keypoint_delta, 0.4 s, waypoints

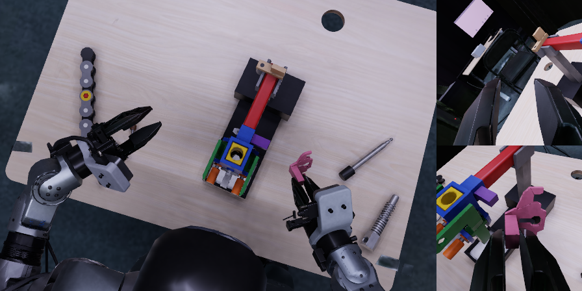R 129 851 85, -34 46 82, 94 19 28, 10. L -102 795 175, 84 4 54, 34 74 -59, 26. Camera 1082, 0 99 17, 100 0 0

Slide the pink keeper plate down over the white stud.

R470487513514425531495425525 L529477507505523472526501463
